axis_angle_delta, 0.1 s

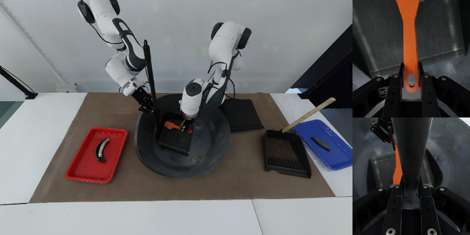R 509 -124 211, 40 65 -65, 86 -52 0, 21. L 563 56 95, -2 1 -100, -85 52 2, 24. Camera 977 -40 803, -58 4 -81, 3 100 3

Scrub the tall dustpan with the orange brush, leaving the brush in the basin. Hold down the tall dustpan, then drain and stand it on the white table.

right position: 0.0 0.0 -0.3; rotation: -0.62 0.73 0.30 0.2; gripper: 0.0
left position: 1.1 -1.2 -1.5; rotation: -0.16 -0.23 -0.96 2.6; gripper: 0.0
